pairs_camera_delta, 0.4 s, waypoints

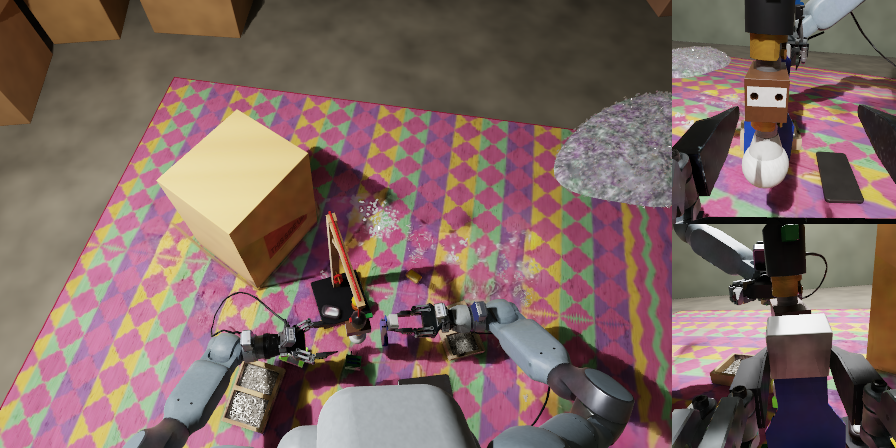R 161 275 1204, -100 6 2, -5 -87 49, 38. L -6 313 1187, 99 -11 4, 11 83 -55, 75. Camera 1476, -2 -48 -88

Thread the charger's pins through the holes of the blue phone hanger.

R: position x=-16 y=+1 z=-3 rotation rx=+0.1 ry=+3.7 rz=-2.3 grip=-38 | L: position x=+27 y=-20 z=+16 rotation rx=+4.4 ry=-1.4 rz=-2.5 grip=+1
